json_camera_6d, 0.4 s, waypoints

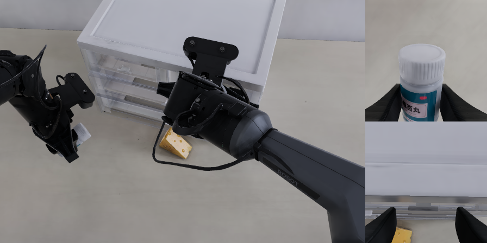R 52 -43 643, 19 -10 98, 95 25 -16, 57. L -230 41 706, 7 49 87, 59 68 -43, 35. Camera 706, 0 -53 -85
{"right": {"position": [0.052, -0.043, 0.643], "rotation": [0.228, -0.964, -0.139, 0.955, 0.249, -0.163], "gripper": 0.057}, "left": {"position": [-0.230, 0.041, 0.706], "rotation": [0.807, -0.538, 0.243, 0.587, 0.684, -0.434], "gripper": 0.035}}

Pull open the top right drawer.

{"right": {"position": [0.050, -0.045, 0.646], "rotation": [0.227, -0.963, -0.148, 0.956, 0.249, -0.154], "gripper": 0.018}, "left": {"position": [-0.230, 0.041, 0.706], "rotation": [0.807, -0.538, 0.244, 0.587, 0.684, -0.434], "gripper": 0.020}}
